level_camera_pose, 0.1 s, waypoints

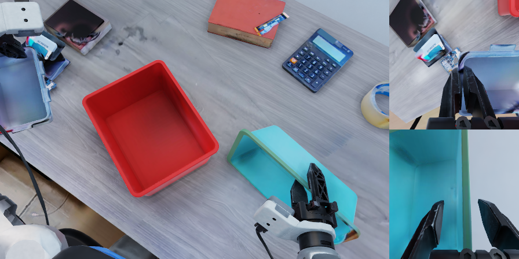R 187 565 132, 7 32 94, 29 -91 29, 45. L -316 524 349, 12 97 20, 29 16 -94, 2. Camera 696, 0 93 36, 100 0 0
R547641283507532594529409529045 L421631337512597520529516406002

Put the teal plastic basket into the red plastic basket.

R547641284507532595529409529000 L421631337512597520529516406000
